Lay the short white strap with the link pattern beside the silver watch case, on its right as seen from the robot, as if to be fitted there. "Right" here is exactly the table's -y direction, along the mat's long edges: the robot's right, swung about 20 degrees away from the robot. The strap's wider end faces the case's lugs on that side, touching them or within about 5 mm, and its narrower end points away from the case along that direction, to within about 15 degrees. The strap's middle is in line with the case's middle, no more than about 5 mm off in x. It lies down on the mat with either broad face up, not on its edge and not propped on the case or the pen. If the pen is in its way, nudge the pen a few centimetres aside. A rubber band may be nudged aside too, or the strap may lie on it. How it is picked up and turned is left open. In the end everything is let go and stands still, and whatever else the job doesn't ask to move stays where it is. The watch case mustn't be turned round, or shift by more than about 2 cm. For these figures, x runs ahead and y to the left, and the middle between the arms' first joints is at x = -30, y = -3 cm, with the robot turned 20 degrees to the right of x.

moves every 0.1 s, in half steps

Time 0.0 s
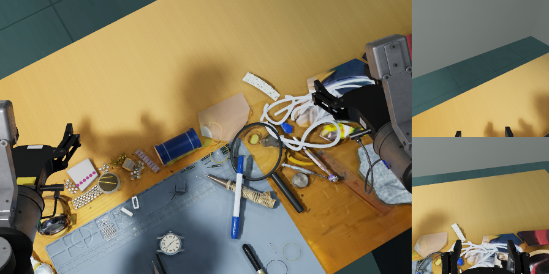C572 R549708335474558577595500531071e588700215 L442708316497559581600499504071e444699188

R491510505493494493464
R483522510485490486464
R476524517480484480476
R471528521478480477494
R483534524475478469500e639398657
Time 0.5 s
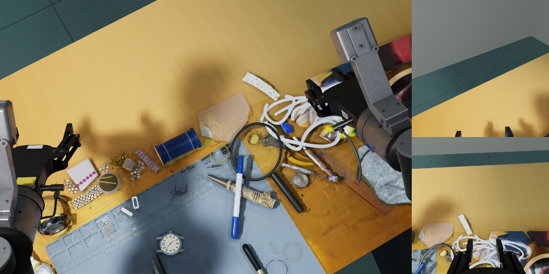C572 R542713337472571565591497542035e599694231 L442708316497559581600499504071e444699188

R485540526472476467500e608384663
R491544529470474464500e574376661
R498536536474476467500e538378645
R497522542479478473500
R482520534478476481500
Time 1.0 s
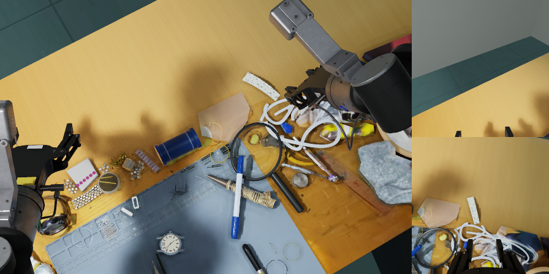C572 R537724340478589540578492562035e612672261 L442708316497559581600499504071e444699188

R482520530479478486500
R487514529485482488500
R485510522487484488500
R490504515493492493500e478454536
R494502515494494495500
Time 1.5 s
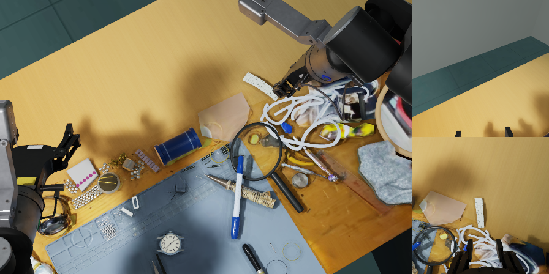C572 R532729344481596522567496574035e604655278 L442708316497559581600499504071e444699188

R497508512494492495500
R493508511494492495500
R491508507492492497500e475458527
R491508509492492497500e471452529
R496504514495492493500
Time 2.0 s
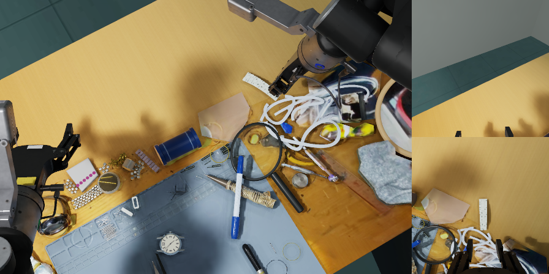C572 R530732345482598514561500579035e599647283 L442708316497559581600499504071e444699188

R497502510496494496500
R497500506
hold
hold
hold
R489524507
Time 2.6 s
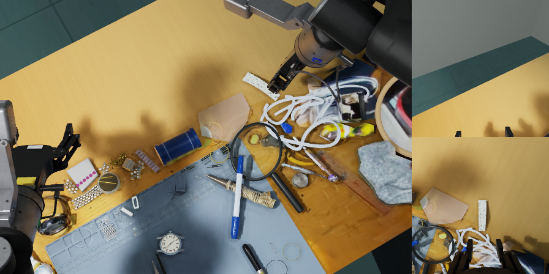C572 R530732346483598512559500580035e596646285 L442708316497559581600499504071e444699188

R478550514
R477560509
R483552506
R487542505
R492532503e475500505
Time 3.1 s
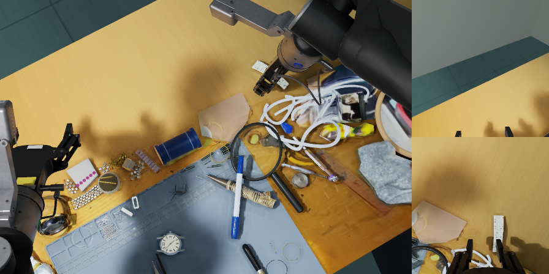C572 R525743350483598513559500580035e588650286 L442708316497559581600499504071e444699188

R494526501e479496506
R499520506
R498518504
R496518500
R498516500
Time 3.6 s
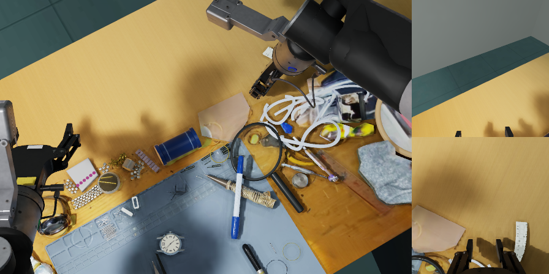C572 R524749350483598512559500580035e584651287 L442708316497559581600499504071e444699188

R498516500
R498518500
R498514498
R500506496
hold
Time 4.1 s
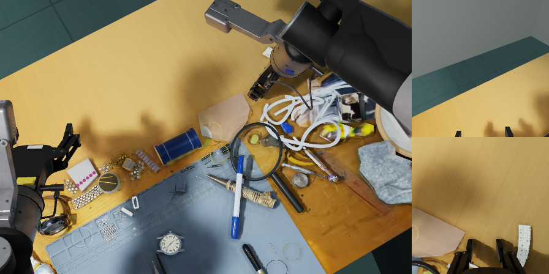C572 R524751350483598512559500581035e582652287 L442708316497559581600499504071e444699188

hold
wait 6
R500476502
R502450502
R521450529507504509500
R541468545513506514500
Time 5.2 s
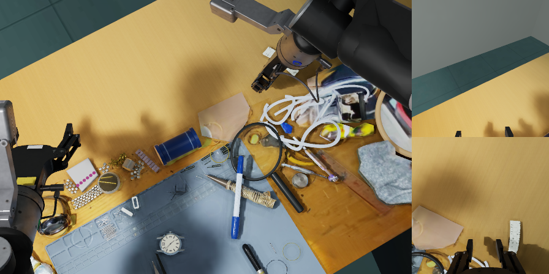C572 R526744353480597515560500580035e586649287 L442708316497559581600499504071e444699188

R548486538509508509500
R533502530505506509500
R519514526505504509500
R523518525505506507500
R516516516504504504500
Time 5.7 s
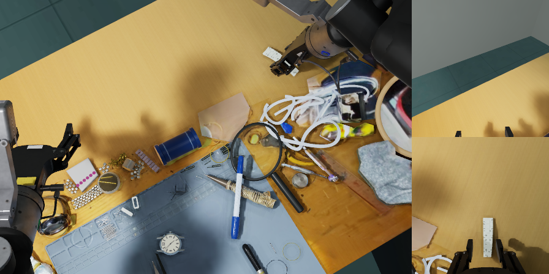C572 R533745360475594521564500577035e592650285 L442708316497559581600499504071e444699188

R507516511
R499516506
R494516503
R494516503
R494516501
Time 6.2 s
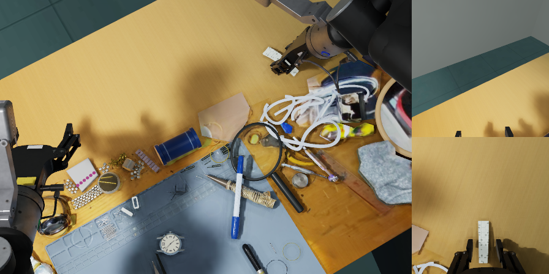C572 R534749362474594522565500576035e589652285 L442708316497559581600499504071e444699188

R496516502
R496512502
R498506500
hold
hold
hold
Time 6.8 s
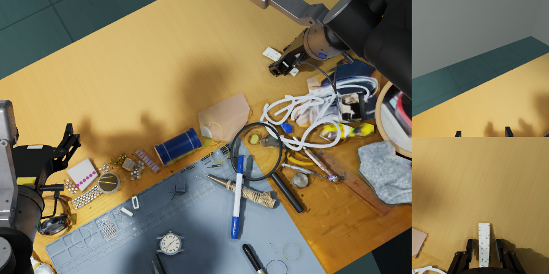C572 R533751362474594522565500576035e587653285 L442708316497559581600499504071e444699188

R498502500500500500465
R498502500500500500465
R500500500500500500478
R500500502500500500486
R500500502500500500486
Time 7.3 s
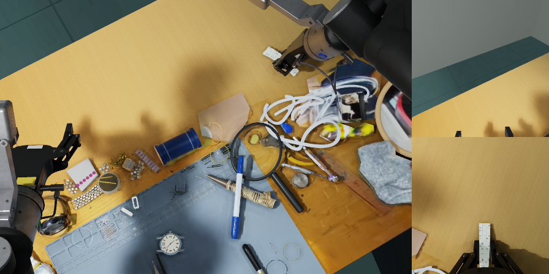C572 R533751362474594522565500576015e588653286 L442708316497559581600499504071e444699188

R500498500500500500486
R498468500
R500438500
R488416485500490500490
R478414463500480498490
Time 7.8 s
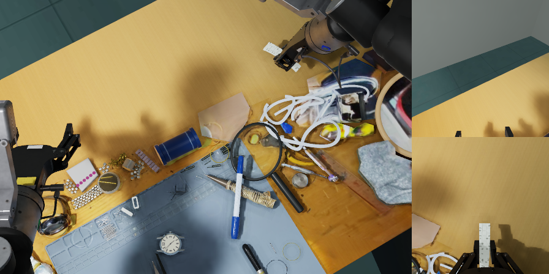C572 R531740359474595520561500579015e592648286 L442708316497559581600499504071e444699188

R472444446500472498490
R471476438500468498490
R478496447498476498490
R476498449498476498490
R473498441498470498490
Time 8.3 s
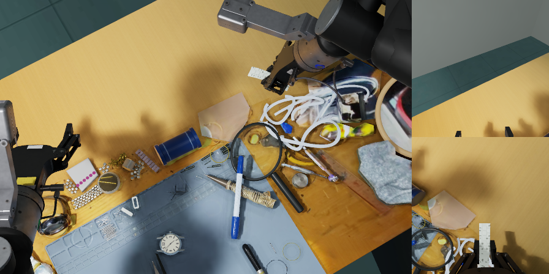C572 R524735345472595513540499592015e597642285 L442708316497559581600499504071e444699188

R474498447498474500490
R476498449500476500490e508500497
R475498441500472500490e508502497
R472500443498476500490
R474500445498476500490
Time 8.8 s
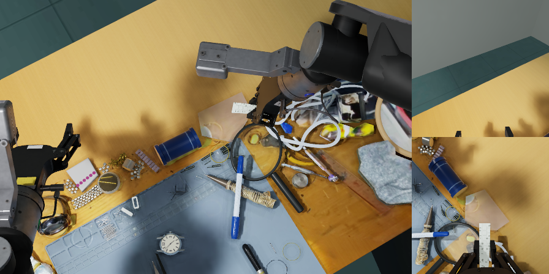C572 R518735331471595505518500598015e598641285 L442708316497559581600499504071e444699188

R471498440498470502490
R474498447498474502490
R476500447500476500490
R471498438500472502490
R472498444500474502490
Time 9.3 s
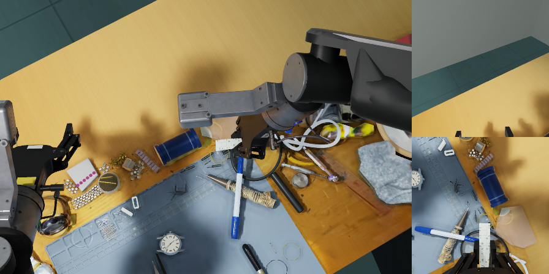C572 R511735316469595498493500600015e598639285 L442708316497559581600499504071e444699188

R474500447500474502490
R471500438500472504490e494508501
R474500445500476504490e496510502
R472506443498476502490
R472512443498474502490
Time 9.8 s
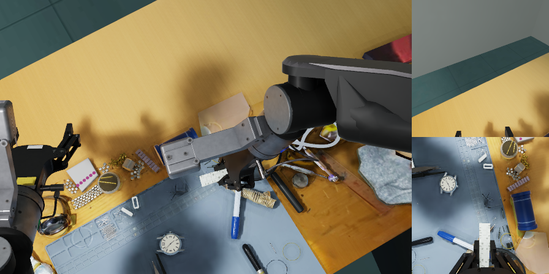C572 R505736303468594490471500596015e596640286 L442708316497559581600499504071e444699188

R474512443498474502490
R487508468500486500490
R489508475500488500490
R489512475500488500490
R487512470498488500490
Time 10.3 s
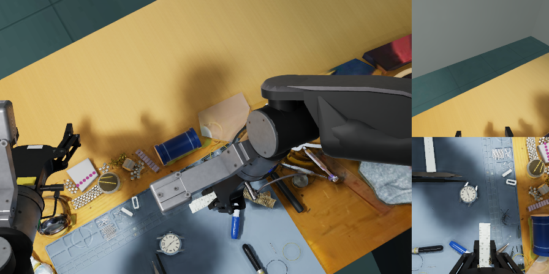C572 R501738296469594487459500591015e592640287 L442708316497559581600499504071e444699188

R491510475498490500490
R492508481500492500490
R494506483500494500490
R494506483500494500490
R494506485500492500490
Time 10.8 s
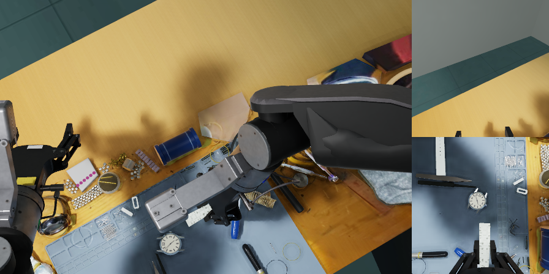C572 R499740291470594484453500588015e590641288 L442708316497559581600499504071e444699188

R494506485500492500490
R495504489
R499504494
R500502496
hold
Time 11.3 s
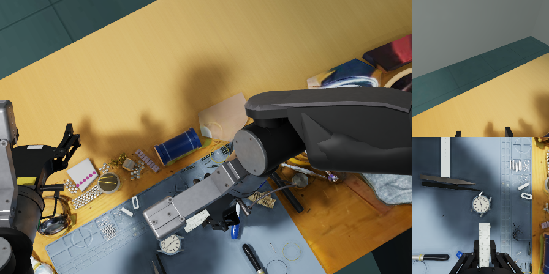C572 R498740289470594483450500587015e589642288 L442708316497559581600499504071e444699188

hold
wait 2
R502520498
R504534496
R505530494498498498490
R502524496
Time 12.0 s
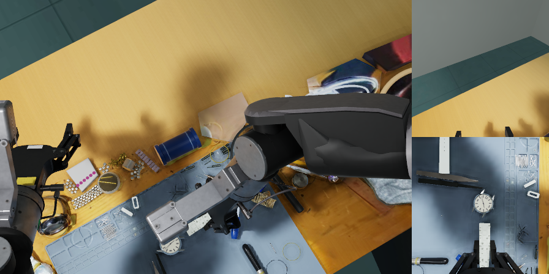C572 R499745288471594483449500586015e588644288 L442708316497559581600499504071e444699188

R500522500
R502522498
R500518498
R500516498
R500512500
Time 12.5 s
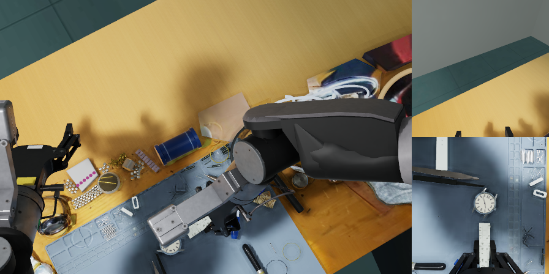C572 R499750288471594483449500586015e587646288 L442708316497559581600499504071e444699188

R494508497
R489506495
R491504495
R492502497
R494502495
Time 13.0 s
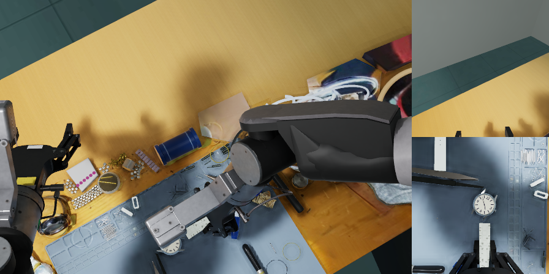C572 R499751288472594483449501586015e586647288 L442708316497559581600499504071e444699188

R494502495
R494502495
R494502495
R494502495
R494502495
R494502495
R494502495
R494502495
R494502495
R494502495
R494502495
R493502495
R491502493
R491502493
R493502493
R493502493
R495502493
R495502493
R495502493
R495502493
R495502493
R495502493
R495502493
R495502493
R495502493
R495502493
R495502493498500502514
R495502493498500502512
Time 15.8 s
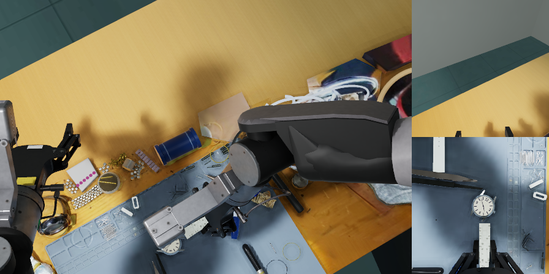C572 R498751288472594483450500586016e585647288 L442708316497559581600499504071e444699188

R495502493498498502510
hold
hold
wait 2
R508478503
R513458508
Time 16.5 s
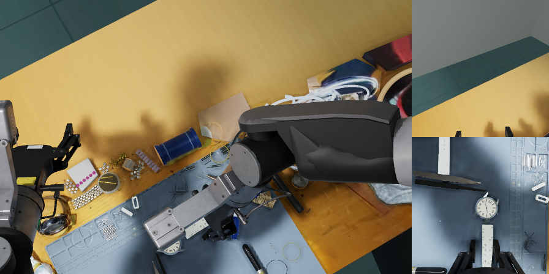C572 R498749287471594482449501586026e587646288 L442708316497559581600499504071e444699188

R520436518
R526422521
R531410526502502500523
R535406528504502500523
R522440523504500502514e535476490
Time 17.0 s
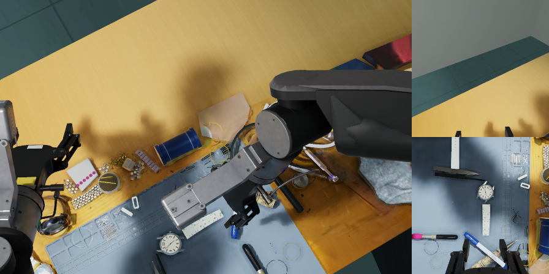C572 R506730291471594482449501586047e596635286 L442708316497559581600499504071e444699188

R507478513e517498494
hold
hold
hold
hold
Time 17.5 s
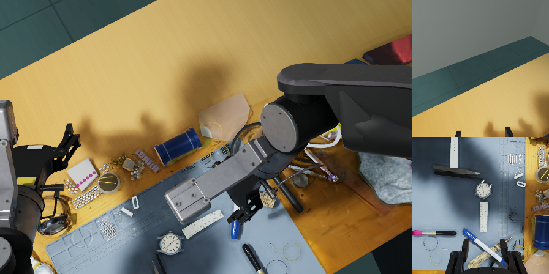C572 R506729292471594483449500586048e597635286 L442708316497559581600499504071e444699188

hold
hold
hold
hold
hold
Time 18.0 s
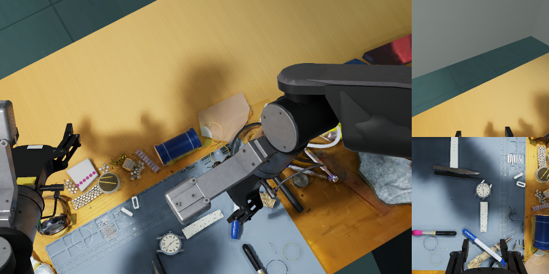C572 R506729292471594483449500586048e598635286 L442708316497559581600499504071e444699188

hold
hold
hold
hold
hold
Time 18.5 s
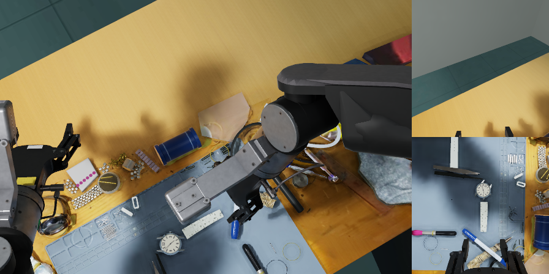C572 R506729292471594483449500586048e598635286 L442708316497559581600499504071e444699188

done
